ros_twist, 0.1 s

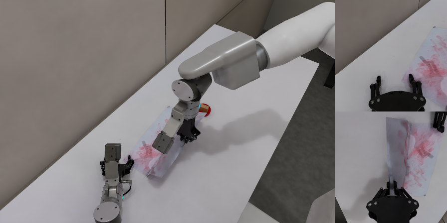R 453 -11 91, -1 0 -100, 99 12 -1, 9. L 608 166 18, 65 -59 -49, -71 -70 -9, 72. Camera 257 313 727, 39 -47 -79, -77 -64 0

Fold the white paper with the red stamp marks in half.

right_twist: {linear: {x: 0.130, y: 0.010, z: 0.041}, angular: {x: -0.04, y: -0.04, z: 0.03}}
right_gripper: {position: 0.007}
left_twist: {linear: {x: 0.000, y: 0.000, z: 0.000}, angular: {x: 0.00, y: 0.00, z: 0.00}}
left_gripper: {position: 0.072}
